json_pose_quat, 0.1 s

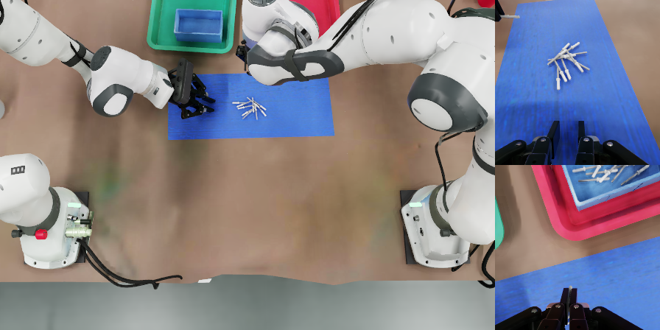R 398 -41 87, -1 1 -100, -23 -97 0, 5. L 313 104 17, -7 -69 -72, -99 11 0, 24. Camera -158 -23 1257, 23 1 -97, 0 -100 -1
{"right": {"position": [0.398, -0.041, 0.087], "rotation": [0.003, -0.993, 0.117, 0.005], "gripper": 0.005}, "left": {"position": [0.313, 0.104, 0.017], "rotation": [0.279, 0.620, -0.689, 0.251], "gripper": 0.024}}

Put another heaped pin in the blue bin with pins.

{"right": {"position": [0.423, -0.065, 0.098], "rotation": [0.000, -1.000, -0.018, -0.001], "gripper": 0.000}, "left": {"position": [0.314, 0.104, 0.015], "rotation": [0.279, 0.622, -0.688, 0.249]}}
